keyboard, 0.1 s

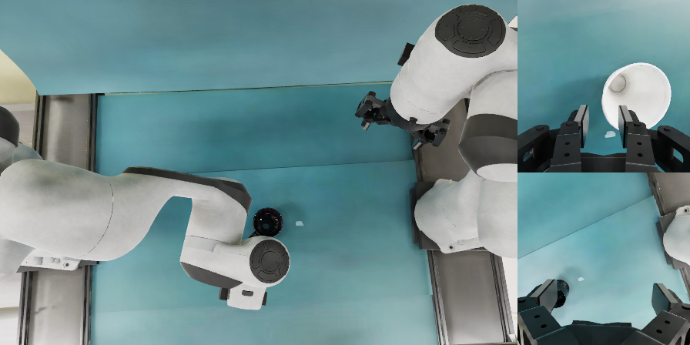R 238 780 268, 1 100 -2, 92 -2 -39, 85. L -51 1066 57, -21 98 5, -97 -22 13, 28. Camera 1180, 0 97 24, 100 0 0

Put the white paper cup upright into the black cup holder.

-
